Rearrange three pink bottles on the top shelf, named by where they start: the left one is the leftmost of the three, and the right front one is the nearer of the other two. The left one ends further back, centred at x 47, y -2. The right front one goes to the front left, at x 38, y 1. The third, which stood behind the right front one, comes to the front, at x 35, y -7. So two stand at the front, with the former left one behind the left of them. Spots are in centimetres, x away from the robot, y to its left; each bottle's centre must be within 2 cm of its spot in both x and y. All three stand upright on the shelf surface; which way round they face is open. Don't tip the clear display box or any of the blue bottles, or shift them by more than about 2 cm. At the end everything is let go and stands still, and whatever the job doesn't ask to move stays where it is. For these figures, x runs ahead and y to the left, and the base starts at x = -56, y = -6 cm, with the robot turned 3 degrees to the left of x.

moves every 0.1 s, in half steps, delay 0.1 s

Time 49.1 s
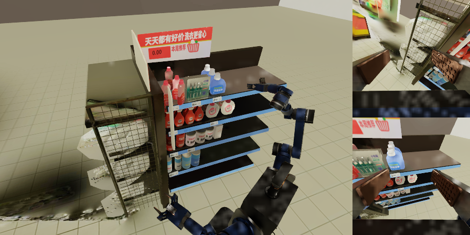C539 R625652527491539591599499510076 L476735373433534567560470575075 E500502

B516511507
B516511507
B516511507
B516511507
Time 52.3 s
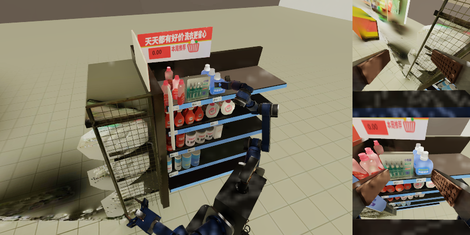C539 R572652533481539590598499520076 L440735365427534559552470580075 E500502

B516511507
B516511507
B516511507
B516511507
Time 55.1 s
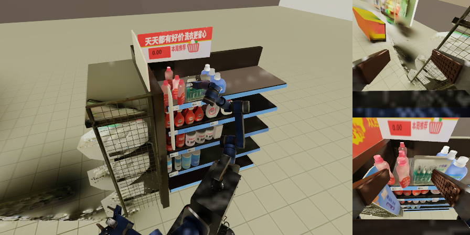C539 R526652533473539588596499529076 L409735354422534553544470585075 E500502

B517511507
B516510507
B516510507
B516510507
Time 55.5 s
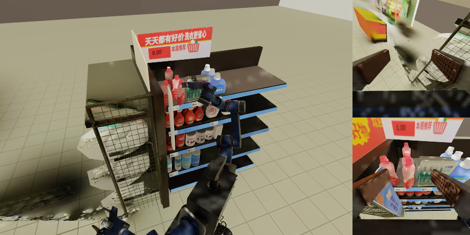C539 R519652533472539588595499530076 L404735352421534552543470585075 E500502

B516511507
B517511507
B517511507
B517511507
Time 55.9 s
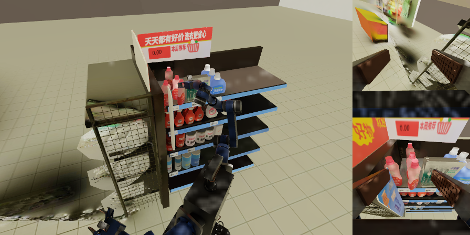C539 R512652533471539587595499532076 L400735350421534551542470586075 E500502

B517510507
B516510507
B516510506
B516511506
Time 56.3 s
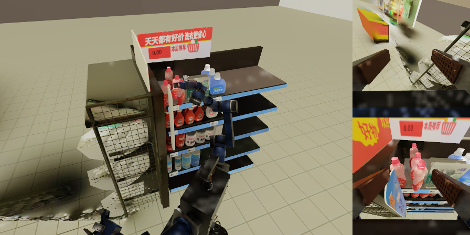C539 R506652532470539587594499533076 L396735349420534549541470586075 E500502

B517511507
B513508505
B508505503
B504503502
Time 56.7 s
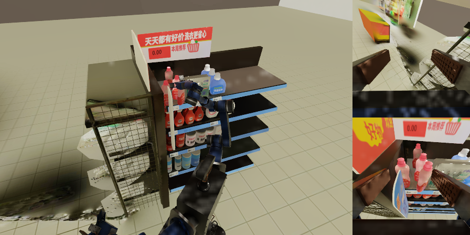C539 R499652532469539587594499534076 L392735347419534549540470587075 E500502

hold
hold
hold
hold
E262488
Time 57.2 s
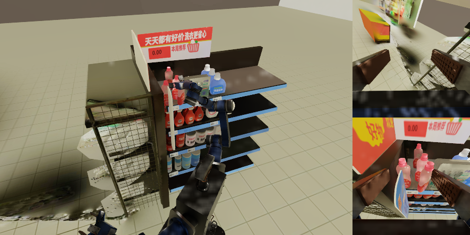C539 R499652532469539586594499534076 L391735347419534548540470587075 E495502

E262488
E304495
E373500
E445500
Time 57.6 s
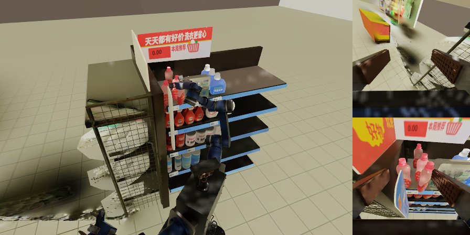C539 R499652532469539586594499534076 L391735347419534548540470587075 E462500

E489500
hold
hold
R492504509498498500484
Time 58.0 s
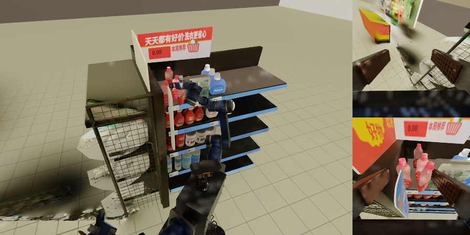C539 R499652532469539586594499534076 L391735347419534548540470587075 E453500

R484506517498494500484
R472512537496490499489
R460520553494488499500
R451524565493486496500
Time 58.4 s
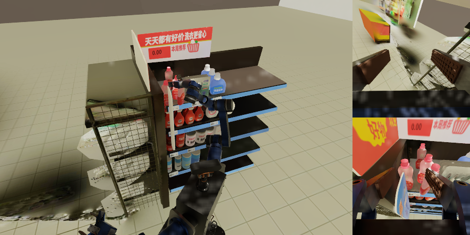C539 R494653537464541584592500539058 L391735347419534548540470587075 E453500

R449524569491484496500
R456526562493486496500
R464524554495490497500
R472522543
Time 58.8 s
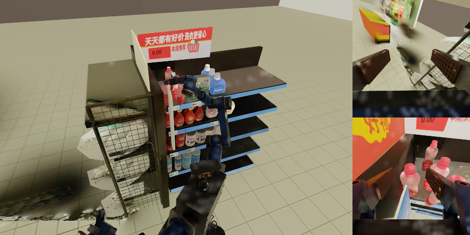C539 R484658550456546577587500549059 L391735347419534548540470587075 E453500

R478520536
R484516525
R490512518
R496506509
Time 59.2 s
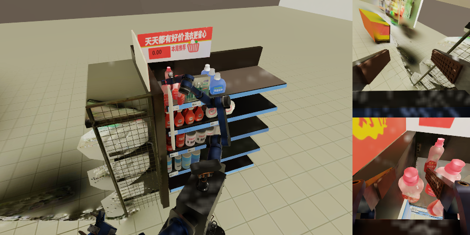C539 R480662557456547576586500550059 L391735347419534548540470587075 E453500

hold
hold
hold
R500500500500500500460
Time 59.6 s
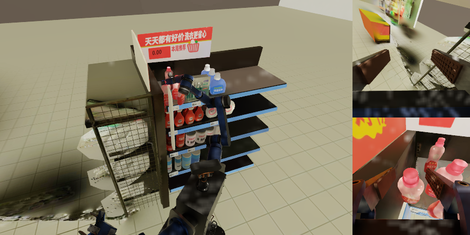C539 R479662557456547576586500550059 L391735347419534548540470587075 E453500

R500500500500500500460
R500498500500500500460
R500500500500500500468
R500500500500500500468
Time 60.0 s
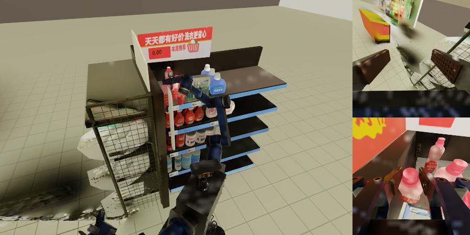C539 R479662557456547576586500550034 L391735347419534548540470587075 E453500

R500500500500500500468
R499490504
R501482506
R501478506
